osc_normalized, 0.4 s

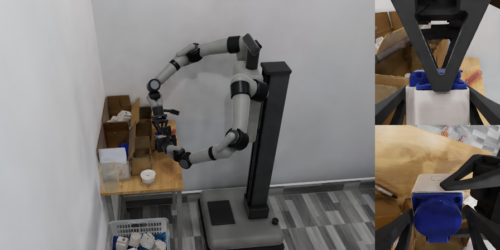R 442 27 146, -10 49 -87, -22 84 50, 59. L 442 50 132, 24 -97 -7, -97 -24 -3, 64. Camera 489 1576 1247, -10 -82 -56, -99 12 0

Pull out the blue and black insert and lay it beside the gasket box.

[0.001, 0.010, 0.007, 0.004, -0.002, 0.002, -0.26, 0.000, 0.000, 0.000, 0.000, 0.000, 0.000, 0.48]
